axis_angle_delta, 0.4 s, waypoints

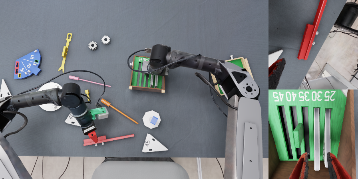R 452 -75 96, -3 1 -100, -14 -99 -1, 23. L 210 188 119, -58 -15 -80, -69 -42 59, 98. Camera 279 0 995, 11 1 -99, -2 -100 -1

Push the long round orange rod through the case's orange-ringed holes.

right position: 0.0 0.0 0.0; gripper: 2.4
left position: 4.4 -0.4 -1.7; rotation: -0.86 0.02 -0.51 27.7
